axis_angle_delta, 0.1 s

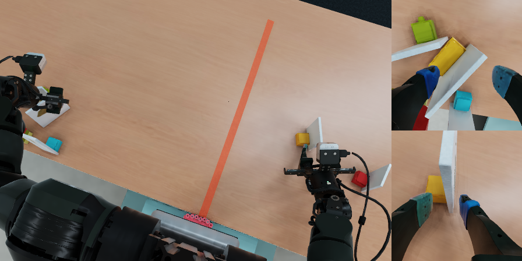R 344 -215 43, 81 27 -52, 35 -94 5, 27. L 225 454 95, 27 3 -96, 19 -98 2, 57. Camera 48 -2 915, 26 9 -96, 34 -94 0

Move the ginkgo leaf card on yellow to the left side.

right position: -0.6 -0.4 0.6; rotation: 0.26 -0.70 -0.66 0.7; gripper: 2.7
left position: 0.3 0.1 -0.6; rotation: -0.73 0.67 0.14 0.7; gripper: 4.3
